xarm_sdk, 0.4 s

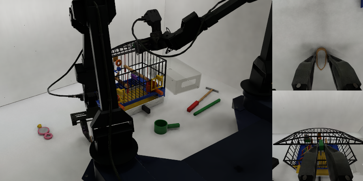R 352 -19 284, 94 2 -34, 3 -100 1, 12. L 259 235 16, -2 1 -100, -25 -97 0, 29. Camera -485 553 668, 72 -48 -50, -56 -83 0
right.set_servo_cartesian([352.1, -19.4, 284.1, 178.9, -70.0, 2.5])
right.set_gripper_position(149)
left.set_servo_cartesian([259.3, 234.9, 15.7, -179.9, 1.4, -14.6])
left.set_gripper_position(359)

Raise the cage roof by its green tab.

right.set_servo_cartesian([393.8, -18.1, 334.1, 180.5, -71.1, 1.0])
right.set_gripper_position(0)
left.set_servo_cartesian([259.3, 234.9, 15.3, -179.9, 1.4, -14.6])
left.set_gripper_position(565)
